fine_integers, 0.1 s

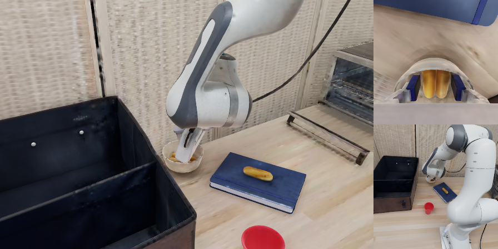R 544 115 33, 19 17 -97, -65 76 1, 49. Camera -89 508 559, 74 -46 -50, -52 -85 0
54395,11538,3309,-9985,27257,1358,4904

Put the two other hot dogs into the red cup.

54507,11490,2573,-9996,27210,1391,4946
